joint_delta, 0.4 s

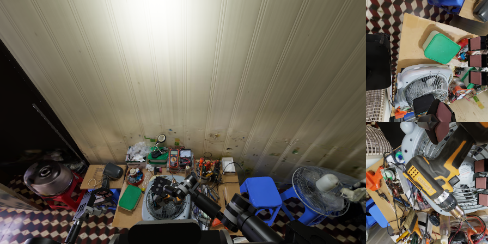R joints 148 -114 -142 -35 30 41 -21, 441 67 238, -39 38 -84, 87 -16 -47, 96, tips -29 88 165, 11 183 205, 11 213 185, 14 234 156. L joints 104 56 87 89 6 11 102, 387 446 305, 46 -88 15, -68 -24 69, 84, tips -26 -96 159, -2 -183 189, -7 -206 164, -9 -224 134. Camera -48 -41 1521, 69 -2 -73, -4 -100 -1

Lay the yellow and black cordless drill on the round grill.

R515515525413481586524499t500500500i504503503m500500500r500500500 L500500500500500500500499t501500500i500500500m500500500r500500500
